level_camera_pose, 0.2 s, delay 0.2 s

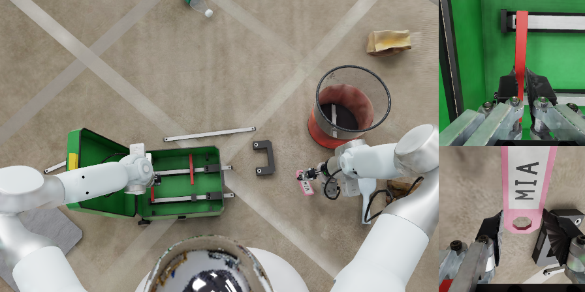R 292 1346 315, -33 94 6, -92 -31 -24, 37. L -234 1361 297, 0 100 9, 100 -1 8, 9. Camera 1425, 0 95 30, 100 0 0
R573836329467594506408469476037 L442840324500600509600499508009

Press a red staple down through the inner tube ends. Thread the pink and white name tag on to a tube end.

R559835324452588499413453513000 L441840324500600509600499508000
